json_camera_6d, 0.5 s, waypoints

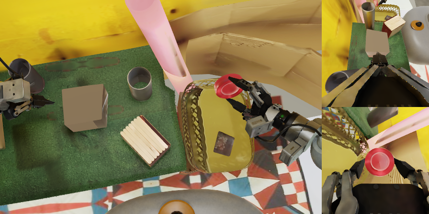R 180 -47 1088, -74 -51 43, -2 -63 -78, 77. L -262 -10 985, 64 9 77, 12 97 -21, 0. Camera 1111, 0 -21 -98
{"right": {"position": [0.180, -0.047, 1.088], "rotation": [-0.670, 0.586, -0.456, -0.018, -0.627, -0.779], "gripper": 0.077}, "left": {"position": [-0.262, -0.010, 0.985], "rotation": [0.763, -0.225, -0.606, 0.117, 0.970, -0.214], "gripper": 0.000}}

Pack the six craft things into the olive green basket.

{"right": {"position": [0.173, -0.055, 1.086], "rotation": [-0.495, 0.868, -0.023, -0.537, -0.327, -0.778], "gripper": 0.065}, "left": {"position": [-0.262, -0.010, 0.986], "rotation": [0.763, -0.224, -0.606, 0.115, 0.970, -0.213], "gripper": 0.000}}
